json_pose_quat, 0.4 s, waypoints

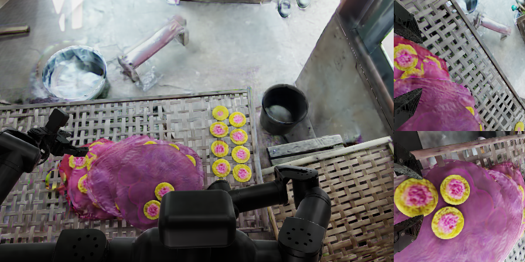R 161 96 36, 20 52 -83, 96 -29 5, 71. L 410 461 160, 34 -24 -91, -57 -82 0, 87. Camera 31 -18 1283, 36 2 -93, 1 -100 -2
{"right": {"position": [0.161, 0.096, 0.036], "rotation": [0.155, -0.765, -0.575, -0.245], "gripper": 0.071}, "left": {"position": [0.410, 0.461, 0.160], "rotation": [0.066, 0.932, -0.293, 0.205], "gripper": 0.087}}

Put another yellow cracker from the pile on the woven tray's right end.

{"right": {"position": [0.165, 0.097, 0.048], "rotation": [0.154, -0.767, -0.571, -0.249], "gripper": 0.068}, "left": {"position": [0.410, 0.460, 0.161], "rotation": [0.066, 0.931, -0.293, 0.205], "gripper": 0.088}}
